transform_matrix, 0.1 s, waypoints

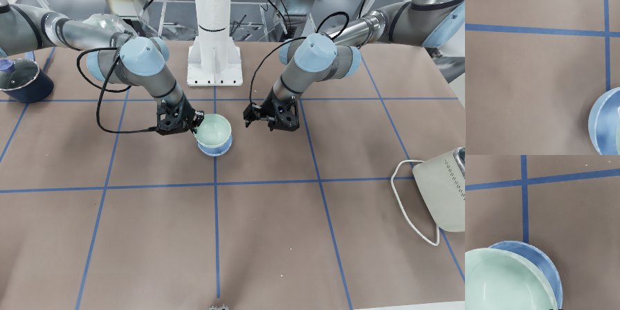R 436 -79 117, 0 24 -97, -1 -97 -24, 3. L 443 146 135, -1 -25 -97, -2 -97 25, 88. Camera 808 5 708, -42 7 -91, 6 100 5
right matrix: 1.000 -0.013 0.000 0.436 -0.012 -0.970 0.243 -0.079 -0.003 -0.243 -0.970 0.117; gripper: 0.003
left matrix: 1.000 -0.020 -0.008 0.443 -0.021 -0.968 -0.251 0.146 -0.003 0.251 -0.968 0.135; gripper: 0.088

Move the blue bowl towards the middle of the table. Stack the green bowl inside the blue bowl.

right matrix: 1.000 -0.021 -0.001 0.439 -0.020 -0.970 0.243 -0.075 -0.006 -0.243 -0.970 0.103; gripper: 0.000
left matrix: 1.000 -0.016 -0.007 0.442 -0.017 -0.969 -0.247 0.147 -0.003 0.247 -0.969 0.136; gripper: 0.087
